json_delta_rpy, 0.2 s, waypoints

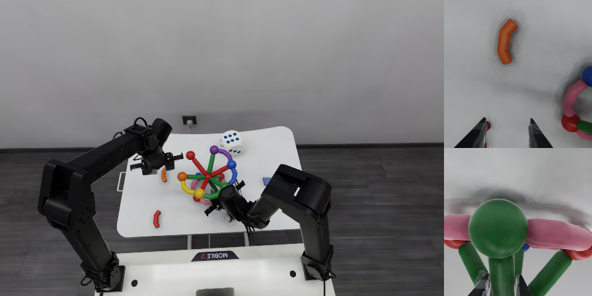R 282 -13 59, 69 43 -58, -58 81 -9, 17. L 329 173 131, 11 1 -99, 18 -98 1, 29. Camera -101 -23 925, 54 -2 -84, -5 -100 -1

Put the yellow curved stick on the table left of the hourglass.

{"right": {"position": {"x": -0.2, "y": 0.0, "z": 0.0}, "rotation": {"roll": -0.1, "pitch": 0.0, "yaw": 0.0}, "grip": 0.00}, "left": {"position": {"x": -43.9, "y": -26.2, "z": 51.0}, "rotation": {"roll": 0.1, "pitch": 0.4, "yaw": 14.9}, "grip": 0.36}}
